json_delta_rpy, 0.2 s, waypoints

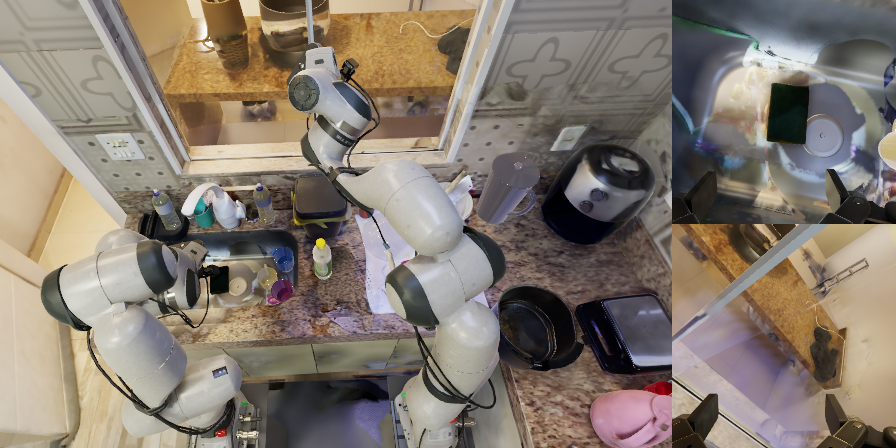R 741 -97 789, 79 -27 -54, 29 -62 73, 89. L 444 431 222, 29 6 -95, 21 -98 0, 89. Camera -153 -37 1456, 54 -2 -84, -6 -100 -1

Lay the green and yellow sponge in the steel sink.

{"right": {"position": {"x": 2.9, "y": 0.8, "z": -0.2}, "rotation": {"roll": -0.1, "pitch": -0.1, "yaw": 0.0}}, "left": {"position": {"x": -1.2, "y": 1.8, "z": 8.6}, "rotation": {"roll": 0.1, "pitch": -0.4, "yaw": 0.9}}}
